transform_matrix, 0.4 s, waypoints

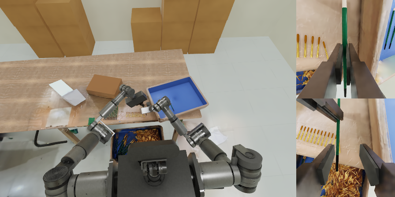R 565 -4 128, 49 18 -85, 20 -98 -8, 31. L 628 32 100, 8 -41 -91, 17 -89 42, 4. Camera -116 14 1256, 57 -2 -82, -8 -100 -3
right matrix: 0.846 0.203 0.493 0.565 0.132 -0.976 0.175 -0.004 0.516 -0.083 -0.852 0.128; gripper: 0.031
left matrix: 0.982 0.169 0.081 0.628 0.187 -0.892 -0.412 0.032 0.002 0.420 -0.908 0.100; gripper: 0.004

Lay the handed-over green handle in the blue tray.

right matrix: 0.849 0.202 0.489 0.574 0.133 -0.976 0.174 0.014 0.512 -0.083 -0.855 0.092; gripper: 0.030
left matrix: 0.982 0.169 0.082 0.626 0.188 -0.893 -0.408 0.031 0.004 0.416 -0.909 0.097; gripper: 0.000
